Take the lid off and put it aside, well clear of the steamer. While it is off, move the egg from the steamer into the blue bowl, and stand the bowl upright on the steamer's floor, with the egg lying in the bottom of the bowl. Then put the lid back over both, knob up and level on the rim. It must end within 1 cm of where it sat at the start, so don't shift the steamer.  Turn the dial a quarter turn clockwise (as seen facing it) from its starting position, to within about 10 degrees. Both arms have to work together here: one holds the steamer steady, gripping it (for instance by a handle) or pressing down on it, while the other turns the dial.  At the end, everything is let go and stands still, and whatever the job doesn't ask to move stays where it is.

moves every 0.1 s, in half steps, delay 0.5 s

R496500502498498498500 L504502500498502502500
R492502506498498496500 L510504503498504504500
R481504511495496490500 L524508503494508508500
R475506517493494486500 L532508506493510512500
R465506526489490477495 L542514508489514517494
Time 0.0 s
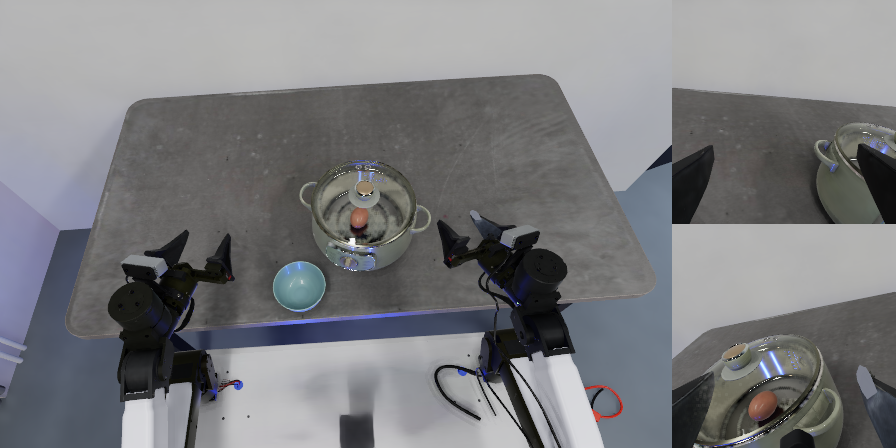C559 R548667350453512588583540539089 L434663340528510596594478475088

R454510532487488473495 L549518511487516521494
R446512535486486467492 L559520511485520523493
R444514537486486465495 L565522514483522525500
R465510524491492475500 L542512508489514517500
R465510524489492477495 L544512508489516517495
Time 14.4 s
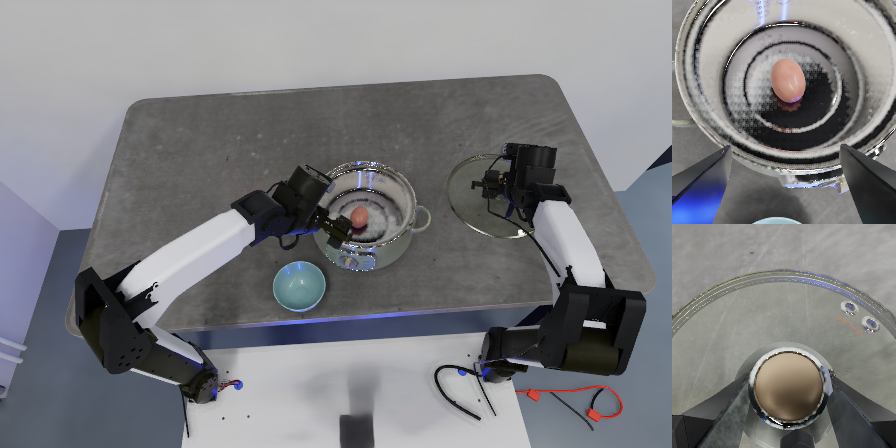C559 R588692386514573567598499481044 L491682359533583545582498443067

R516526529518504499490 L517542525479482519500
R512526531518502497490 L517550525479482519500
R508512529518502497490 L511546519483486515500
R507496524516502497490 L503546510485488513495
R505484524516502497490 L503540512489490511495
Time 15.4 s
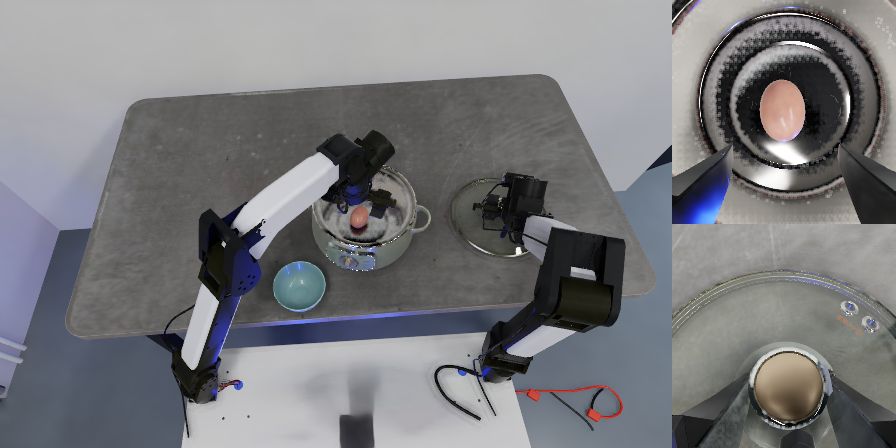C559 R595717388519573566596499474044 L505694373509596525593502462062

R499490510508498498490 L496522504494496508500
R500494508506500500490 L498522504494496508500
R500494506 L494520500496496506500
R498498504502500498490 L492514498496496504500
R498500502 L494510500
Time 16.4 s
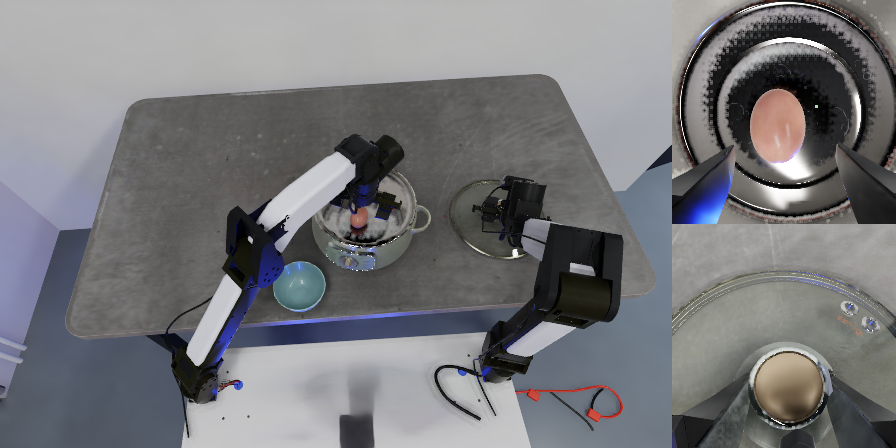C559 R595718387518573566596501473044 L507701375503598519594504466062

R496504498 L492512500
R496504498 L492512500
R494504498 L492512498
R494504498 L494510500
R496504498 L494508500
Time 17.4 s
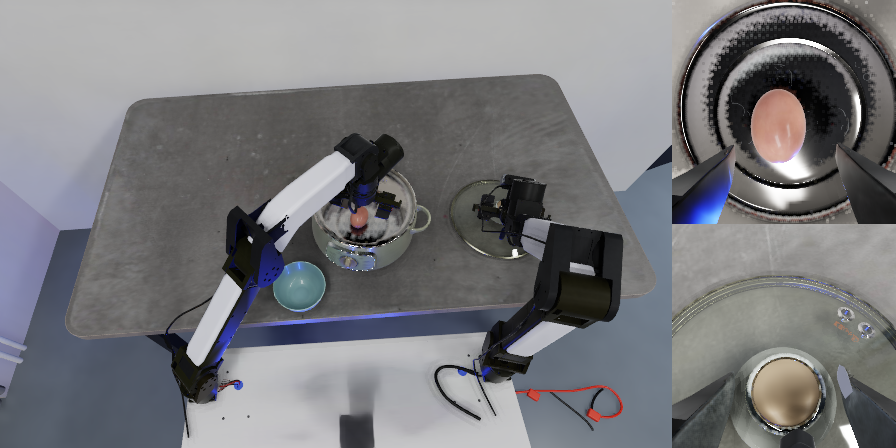C559 R596718388519572567596499473064 L507701375503598519594504467062

R496504498 L494508500
R496504498 L494508500
R494504498 L494508500
R494504498 L494508500
R496504498 L494508500
R496504498 L494516502500502506500
R494504498 L492524504501504510500
R494504498 L492538508503508512500
R496504498 L493548512503510512500
R496504498 L495550514504508508500
R494502498 L497548514504504504500
R494502498 L497534512
R494504498 L499522510
R496502498 L500510508502502502494
R496502500 L498506506502502502494
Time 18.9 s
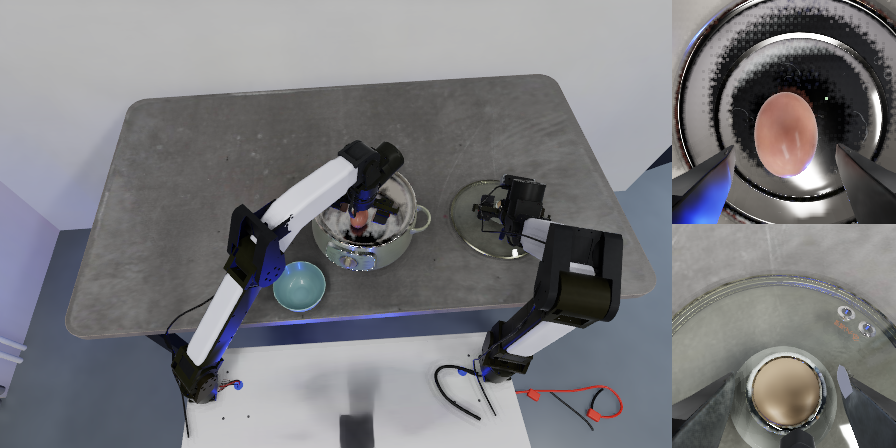C559 R596718388519572567596499473064 L505709376498598519592510463062

R494502500 L496504504500500502488
R494504498 L496504502500500502488
R496504498 L496504502500500502488
R496502498 L496504500500500502488
R494502500 L498504500500500502488
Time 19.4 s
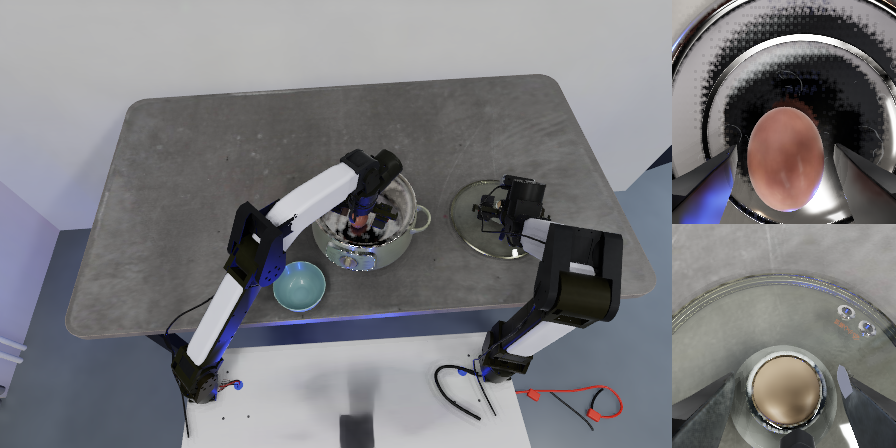C559 R596718388519572567596499473064 L505714377498598520592510462057

R494502498 L498504502500500502488
R496502498 L496504500500500502494
R496504498 L496504500500500502494
R494504498 L498494498500500502494
R494502500 L498486496500500502504
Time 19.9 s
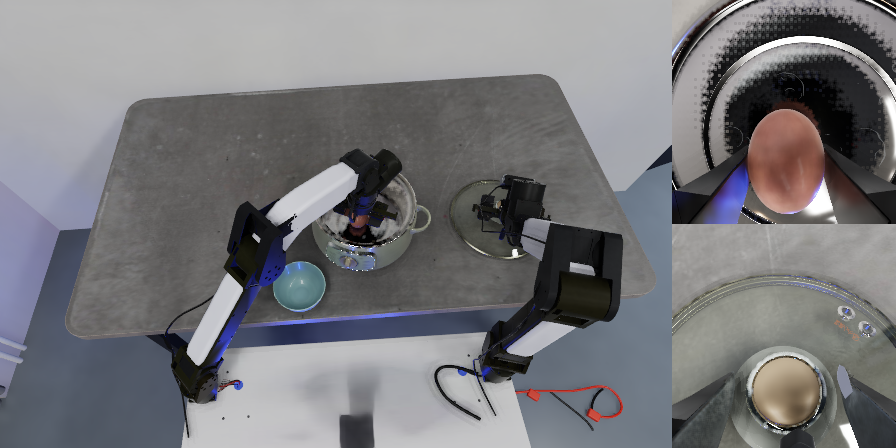C559 R596718388519572567596499473064 L505714377498598520592510462042

R496502500 L496458494500496496500
R496502498 L497436490500494492500
R494504498 L495406490499486478500
R494504498 L490394491498480470500
R496502500 L479404479496476470500
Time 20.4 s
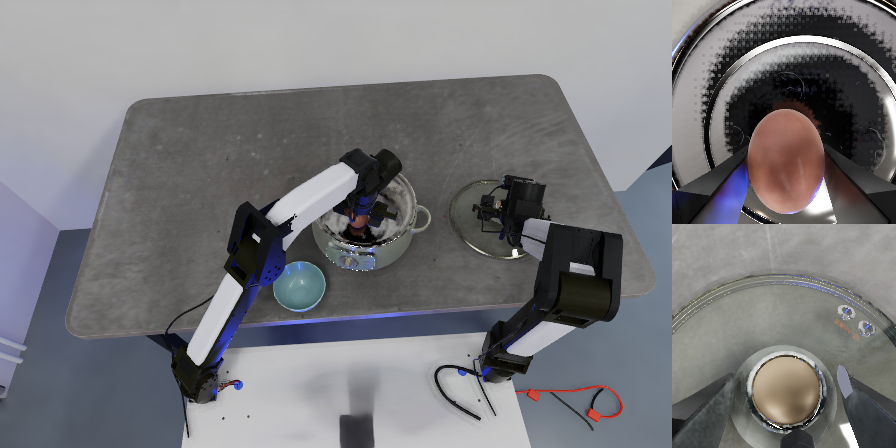C559 R596718388519572566596499473064 L505713377498598520592510462042

R496502500 L470420466495474476500
R494502500 L463454450493476486500
R494502498 L457478444492478494500
R496504498 L453492443492480500500
R496504498 L455492443492482500500
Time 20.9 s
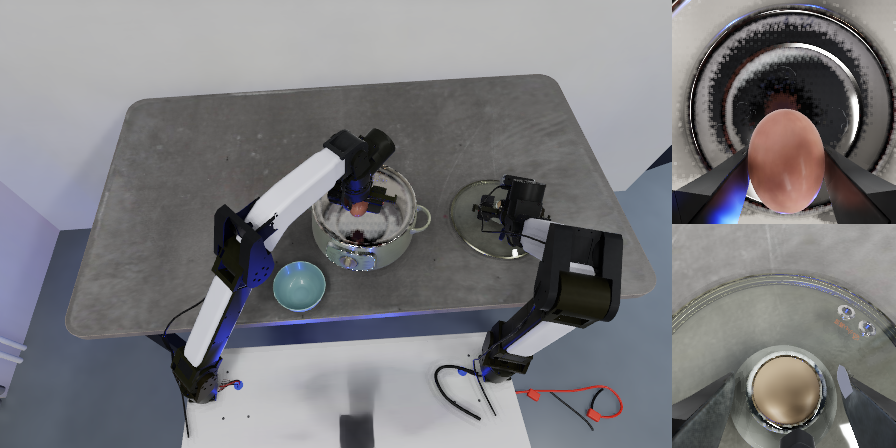C559 R596718388519572566596499473064 L503694375512597520596494473042

R494502498 L455492443494482500500
R494502500 L453494441494482500500
R496502500 L468494460496486500500
R496502498 L468498460496484500500
R494504498 L461506450494482502500
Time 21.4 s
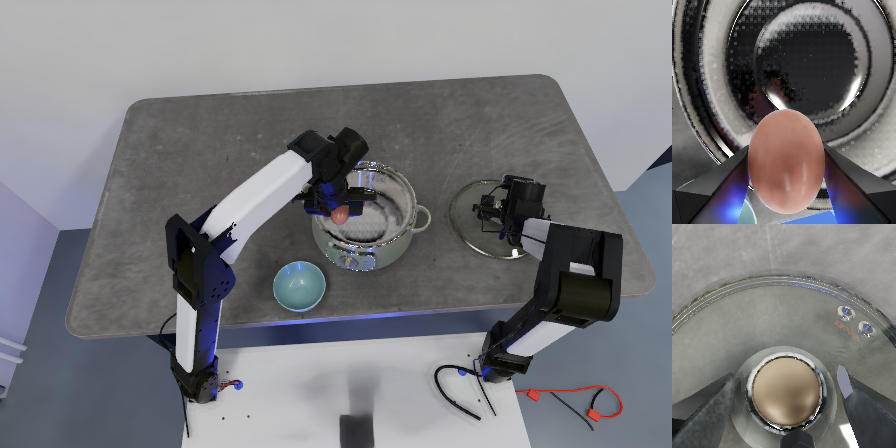C559 R596718388519572567596499473064 L492688362513598515599488490042

R494504498 L455506443494480502500
R496502498 L459524452496474500500
R496502498 L462542458496470498500
R494502498 L472542468498472496500
R494502500 L479536477500476496500
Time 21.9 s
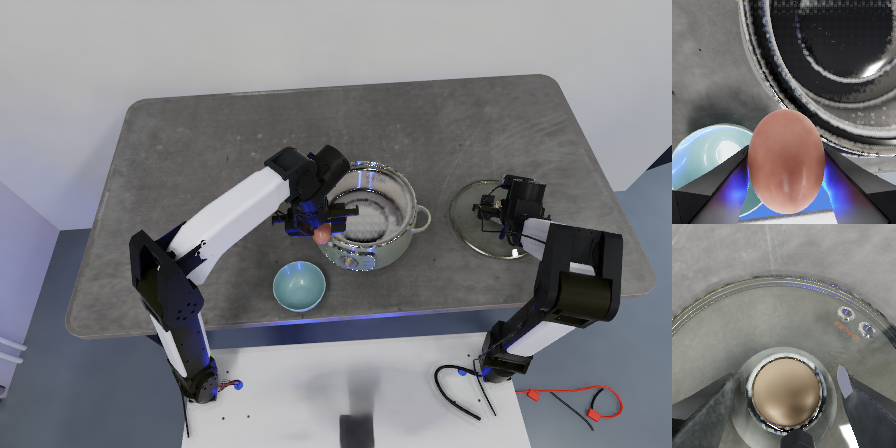C559 R596718388519572567596499473064 L483688350510599511599489503042

R496502498 L485532483502478496500
R496502498 L487528487502482496500
R494502498 L488522491502484496500
R494502498 L490516493502488498500
R494502498 L492512494500490498500
